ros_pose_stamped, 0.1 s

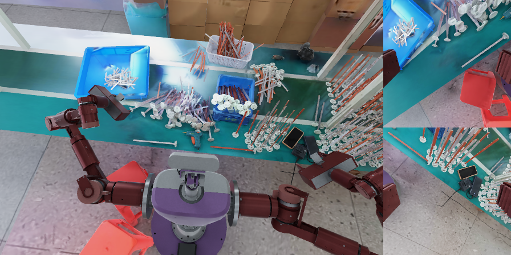R 183 -473 485, 57 1 -82, 48 -81 33, 92. L 394 363 473, 53 -5 -85, -57 -75 -32, 92. Camera -160 -2 1329, 47 3 -88, 8 -100 2
right_pose: {position: {x: 0.1834, y: -0.4729, z: 0.4852}, orientation: {x: 0.907, y: 0.296, z: 0.288, w: 0.090}}
right_gripper: {position: 0.0920}
left_pose: {position: {x: 0.3938, y: 0.3627, z: 0.4726}, orientation: {x: -0.898, y: 0.343, z: -0.267, w: 0.075}}
left_gripper: {position: 0.0920}

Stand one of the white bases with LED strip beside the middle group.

right_pose: {position: {x: 0.1844, y: -0.4727, z: 0.4832}, orientation: {x: 0.906, y: 0.295, z: 0.288, w: 0.090}}
left_pose: {position: {x: 0.4108, y: 0.3425, z: 0.4442}, orientation: {x: -0.883, y: 0.394, z: -0.248, w: 0.050}}
